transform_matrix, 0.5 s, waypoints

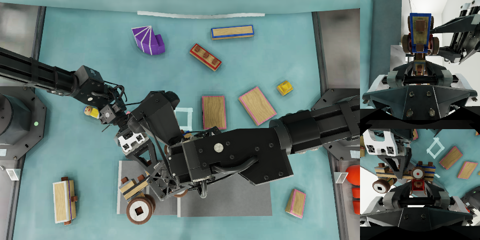R -115 -10 165, 1 4 -100, 62 -78 -3, 40. L -131 57 127, -82 -57 -2, -1 -3 100, 31. Camera -131 8 668, 21 -1 -98, 0 -100 1
right matrix: 0.782 0.624 0.009 -0.115 0.623 -0.781 0.044 -0.010 0.035 -0.028 -0.999 0.165; gripper: 0.040
left matrix: 0.574 -0.011 -0.819 -0.131 -0.819 -0.026 -0.573 0.057 -0.015 1.000 -0.024 0.127; gripper: 0.031

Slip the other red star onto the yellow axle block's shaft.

right matrix: 0.749 0.661 0.047 -0.116 0.662 -0.749 -0.013 -0.012 0.027 0.041 -0.999 0.160; gripper: 0.000
left matrix: 0.575 -0.010 -0.818 -0.131 -0.818 -0.025 -0.574 0.056 -0.015 1.000 -0.023 0.127; gripper: 0.000
